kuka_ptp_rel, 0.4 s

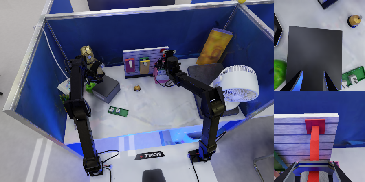R joints 16 114 85 11 15 4, 584 -177 220, 95 1 -31, 2 -100 0, 50. L joints 4 132 135 -76 26 35, 506 263 159, 26 -43 -87, -60 -78 21, 31. Camera -131 96 939, 56 -7 -83, -12 -99 0

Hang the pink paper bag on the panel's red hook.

R: PTP_REL {A1 0.14, A2 -0.20, A3 -0.10, A4 0.03, A5 0.14, A6 -0.07}
R: GRIP(14.7)
L: GRIP(29.8)
